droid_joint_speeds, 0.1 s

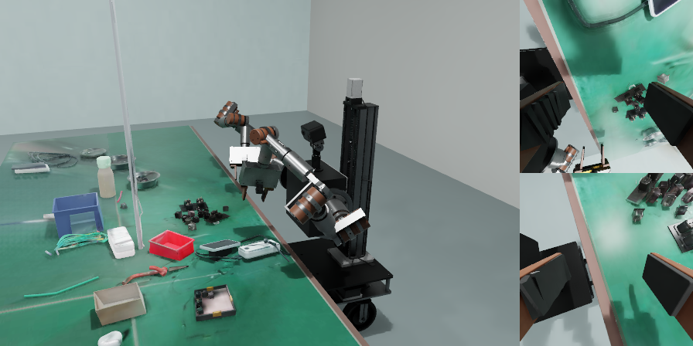R joints 42 61 8 -102 119 73 23, 398 -86 107, 20 55 -81, 95 -31 2, 72. L joints -59 51 14 -85 47 -99 32, 466 267 160, 17 -24 -95, 98 -6 19, 72. Torso joints 77. Base. Camera 967 1846 864, -30 -89 -34, -95 32 0

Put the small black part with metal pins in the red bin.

[0.00, 0.00, 0.00, 0.00, 0.00, 0.00, 0.00, 0.00, 0.00, 0.00, 0.00, 0.00, 0.00, 0.00, 0.00, 0.00, 0.000, 0.047, -0.015, -0.01]
